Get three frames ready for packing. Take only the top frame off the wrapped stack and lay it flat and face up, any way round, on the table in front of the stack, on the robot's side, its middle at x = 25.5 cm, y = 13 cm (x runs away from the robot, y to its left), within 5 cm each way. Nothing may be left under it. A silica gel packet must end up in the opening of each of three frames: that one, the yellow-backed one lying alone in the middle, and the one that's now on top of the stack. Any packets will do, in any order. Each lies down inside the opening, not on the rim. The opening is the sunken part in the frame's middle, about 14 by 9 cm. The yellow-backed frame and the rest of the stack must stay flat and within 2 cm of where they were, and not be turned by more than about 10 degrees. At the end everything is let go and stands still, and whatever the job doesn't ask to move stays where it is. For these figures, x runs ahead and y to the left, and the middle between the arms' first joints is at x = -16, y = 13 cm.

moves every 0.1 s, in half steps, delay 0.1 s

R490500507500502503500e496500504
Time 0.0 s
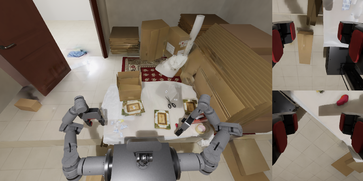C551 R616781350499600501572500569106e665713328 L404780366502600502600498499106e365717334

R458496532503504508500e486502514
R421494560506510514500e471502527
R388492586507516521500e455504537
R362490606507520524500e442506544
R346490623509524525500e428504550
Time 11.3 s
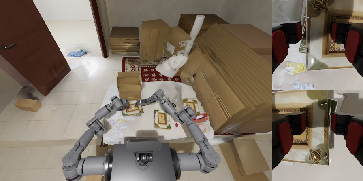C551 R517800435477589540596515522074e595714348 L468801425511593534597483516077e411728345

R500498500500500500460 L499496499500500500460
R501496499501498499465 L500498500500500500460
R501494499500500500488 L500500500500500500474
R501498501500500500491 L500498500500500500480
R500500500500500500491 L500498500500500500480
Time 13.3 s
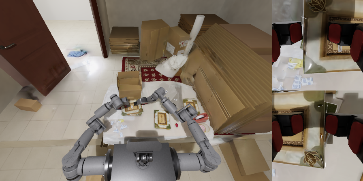C551 R517792434477589540596514523022e596710348 L468794423510593534597483516031e412723347

R512502476497504500490 L510500482499504499490
R514504474 L511502480
R511504474500504500490 L511502480499502501490
R512504476 L510502479499504501490
R514504474497504500490 L510502479
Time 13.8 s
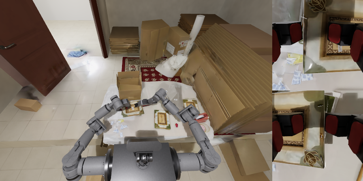C551 R520792427478589540597515520022e601713349 L471794418511594533598484513032e412725346

R507502484 L507502487
R507502484 L507502487499502499490
R510502479499504501490 L508502483
R512502476 L511500480499504501490
R514502474497504500490 L511500480
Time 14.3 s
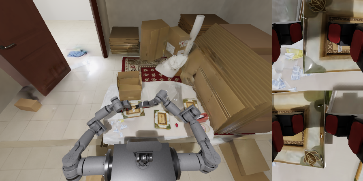C551 R522792422479589540597515518023e604714349 L473794414512594532598483512032e412727346

R512504473 L511502480497502500490
R511504474499504499490 L511502480499504499490
R512502476 L511502480
R508500483 L507502487
R508502483499502501490 L507500487497502500490
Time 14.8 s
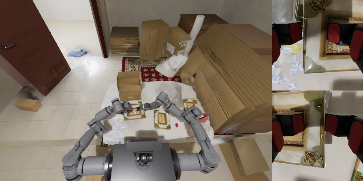C551 R526793415481590539598515515023e608716349 L476795409513594530598483509032e413728345

R511502477 L510500482
R511502474499504499490 L511502480499504501490
R511502474 L511502480
R512502476499504501490 L511500480499502499490
R514504474 L510502479499502499490
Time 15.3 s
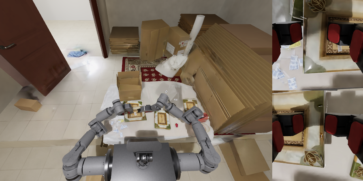C551 R528793409481590538598515512023e611717349 L478795404513595529599484506033e415729345

R514502474497504500490 L513502479497504500490
R508502483 L507500487
R505502483 L507502487
R508502477500502500490 L510502482500502500490
R512502476499504499490 L513502479500504500490
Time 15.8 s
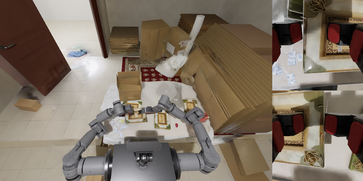C551 R531793403482591538598515510023e614718349 L480795399514595527599484505033e416730345

R512502473 L511502480
R511502474499504501490 L511500480497504500490
R511502474 L511500480
R512502473497504500490 L511502480499504501490
R508502483 L507502487
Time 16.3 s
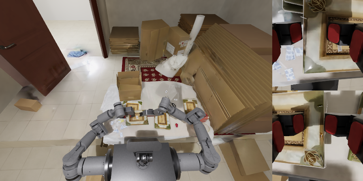C551 R534794396483591537599516506023e616719348 L483796394515596526599484502033e417731344

R507504484 L507504487
R508506477500502500490 L508506483499502499490e494502500
R511508474497504500490 L511508480499504499490e494502500
R510508476497504500492 L511508480497504500490
R510508476 L513506481497504500500
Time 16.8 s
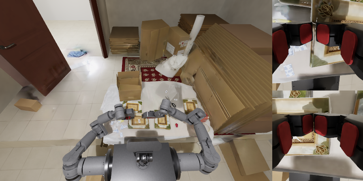C551 R536795391484592537599516504002e617720348 L485797389515596524599485500002e418731344

R511508474499504501500 L511506483
R500500500500500500500 L500500500
R500500500500500500499 L500500500
R504502496 L503502497
R501502496
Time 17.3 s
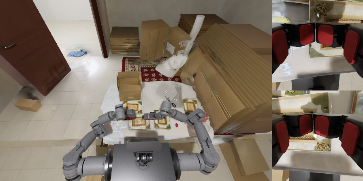C551 R538796388485592536599516502002e618721347 L487798388515596523599484498001e418732344

hold
hold
R501508499499498499540 L503506497503500500540
R501516499497498500540 L503512494504500501540
R501516499497498500540 L503512494503502500540
R501514499499498499532 L504512496503502500532
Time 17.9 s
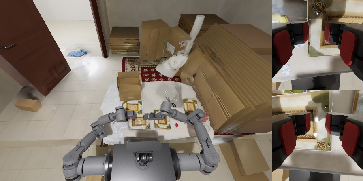C551 R537798388484592535599516503046e619722347 L488800386515596524599485497045e419734343

R500514497499498499534 L503512497504500501533
R500514497499498499506 L503512497503500500506
R501512499497498500505 L503510497503500500500e507524487
R500510500 L503508497e510524487
R500508500500498500500 L503506497503500500500
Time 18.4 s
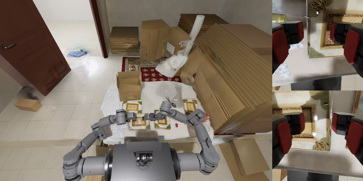C551 R538801387484593533599515504072e619723347 L488803385515595527599485497075e419737341

R501508499499498499510 L501506496
R501508499 L503506497
R499508499 L501506499503500500500
R500508500500498500507 L501506499503500500505e507518490
R500506500500498500506 L501506499e510518487
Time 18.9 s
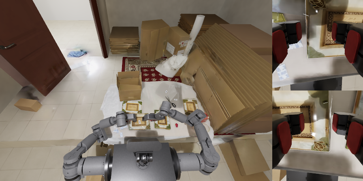C551 R538803387484593532599515505080e620724346 L489804384515594529599485496079e419740340

R499504499 L501504499
R501506499499498499500 L501504499503502500507
R500506500497498500509 L501504499
R499504499 L500504500
R500504497 L500504500
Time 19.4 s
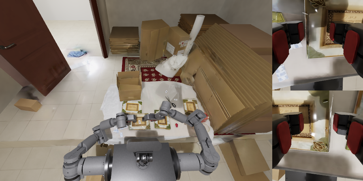C551 R538805387484594531599515506077e620725346 L489805384515594530599485495075e421743338

R500504500500500500505 L501502499e510514490
R500504500500500500508 L501502499e511516489
R500504500 L501504499
R501506499499498499500 L500506497503500500505
R501506499499498499507 L501504499
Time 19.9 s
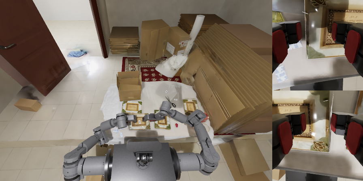C551 R538806387484594531599515507073e620725346 L489806384516594531599485495080e422745336

R499504499500500500506 L501502499
L501502499500500500506
R500500500500500500505
R500500500500500500510
hold
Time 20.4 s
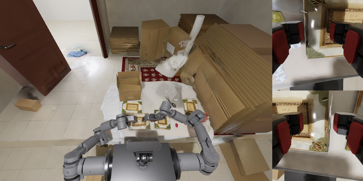C551 R539807387484594531599514507082e620725346 L490807383516594531599485495071e422746336

hold
R500500500500500500505
R500500500500500500507
L499500501500500500507
hold
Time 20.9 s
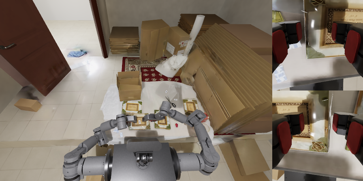C551 R539807387484594531599514507073e620725346 L490807383516594531599485495080e422746336

R500500500500500500507
hold
hold
R500500500500500500507
R500500500500500500506
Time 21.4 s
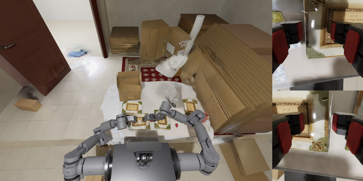C551 R539807387484594531599514507079e620725346 L490807384516594531599485495074e422746336

L500500500500500500505
hold
R500500500500500500507
L500500500500500500505
hold
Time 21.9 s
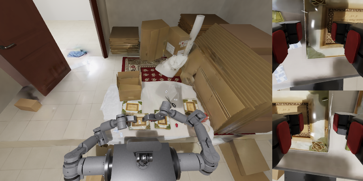C551 R539807387484594531599514507081e620725346 L490807384516594531599485495079e421746336

R500500500500500500507
R500500500500500500507
L500500500500500500505
hold
R500500500500500500507
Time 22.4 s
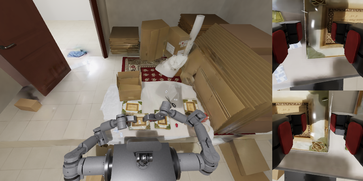C551 R539807387484594531599514507074e620725346 L489807384516594531599485495074e421746336

L500500500500500500506
hold
R500500500500500500506
R500500500500500500508
hold
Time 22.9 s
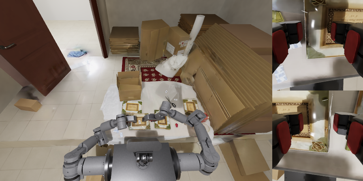C551 R539807387484594531599514507080e620725346 L489807384516594531599485495079e421746336

hold
R500500500500500500509
L500500500500500500505
hold
R500500500500500500506
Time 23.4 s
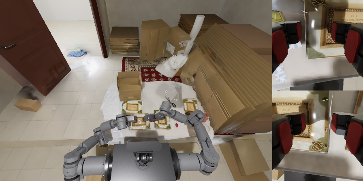C551 R539807387484594531599514507072e620725346 L489807384516594531599485495079e421746336

R500500500500500500508 L500498500500500500505
hold
hold
R500500500500500500510
L500500500500500500505
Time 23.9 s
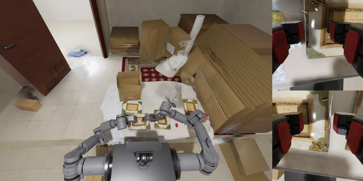C551 R539807387484594531599514507081e620725346 L489807384516594531599485495077e421746336

hold
R500500500500500500505
R500500500500500500507 L500500500500500500507
hold
hold
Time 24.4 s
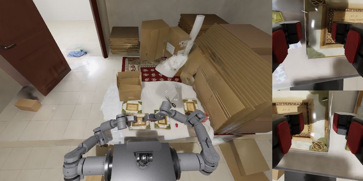C551 R539807387484594531599514507074e620725346 L489807384516594531599485495076e421746336

R500500500500500500508
R500500500500500500505
hold
R500500500500500500505
R500500500500500500510 L500500500500500500505
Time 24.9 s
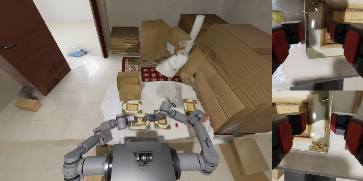C551 R539807387484594531599514507075e620725346 L489807384516594531599485495077e421746336

hold
hold
R500500500500500500508
R500500500500500500506
hold
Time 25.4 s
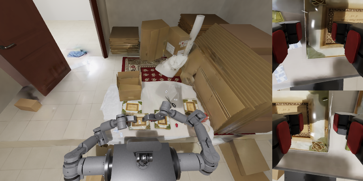C551 R539807387484594531599514507079e620725346 L489807384516594531599485495076e421746336

hold
R500500500500500500509
hold
hold
R500500500500500500508
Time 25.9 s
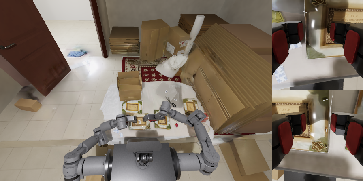C551 R539807387484594531599514507069e620725346 L489807384516594531599485495073e421746336

R500500500500500500506
hold
L500500500500500500506
R500500500500500500510
hold
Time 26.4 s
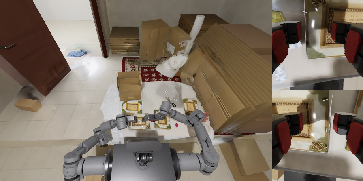C551 R539807387484594531599514507082e620725346 L489807384516594531599485495080e421746336

hold
R500500500500500500508
R500500500500500500506
hold
L500500500500500500505
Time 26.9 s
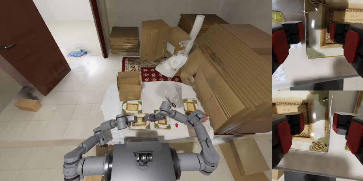C551 R539807387484594531599514507073e620725346 L489807384516594531599485495076e421746336

R500500500500500500507
hold
hold
R500500500500500500505
R500500500500500500508
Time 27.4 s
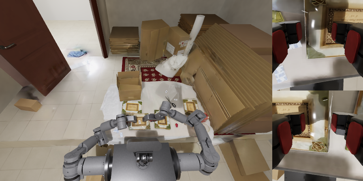C551 R539807387484594531599514507077e620725346 L489807384516594531599485495077e421746336

hold
hold
R500500500500500500507 L499502501
R501502499
R503504500 L499502501500500500506
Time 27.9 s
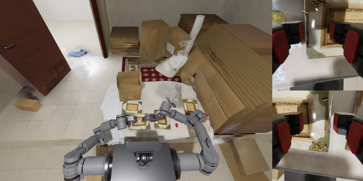C551 R538807387484594531599514507078e620725346 L489807384515594531599485495075e421746336

R503504500 L497502503
R503504500500500500508 L497502503
R504504499 L499504501e507510493
R503502500 Le508510491
R500504500500498500508 L501502501
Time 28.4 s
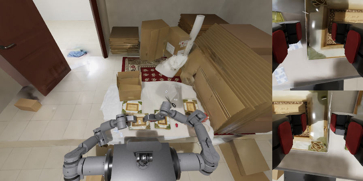C551 R539808387484594530599514507074e621726346 L489807384516594531599485495077e421747335

R500506500 L500504503
R500504500 L499506501500500500505
R499504501 L499506501
R500504503500500500509 L500504503
R501506501 L500504503500500500506
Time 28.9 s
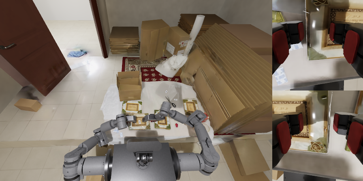C551 R539809387484594530599514508082e621726345 L489808384515594531599485495075e422748335

hold
R500502500500500500508 L500504500e507508493
R499504501500500500505 L499504501500500500505e506510491
R500504500 L499504501
R500504500500500500505 L499506501
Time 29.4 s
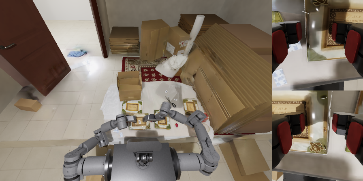C551 R539810387484594530599514507072e622727345 L489809385516594531599485495076e422749334

R500504500500500500510 L500504500
R500504500 L500504500
R500504503 L500504503
R500504503500500500509 L500504503
R500504500500500500506 L500504503500500500505
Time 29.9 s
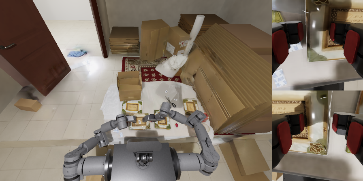C551 R539811387484594530599514507080e622727345 L489810385515594531599485495077e422749333

L499504501
R500502500500500500505 L499504501
R501504501 L499504501500500500506
R500506503 L500504500
R500500500 L500500500
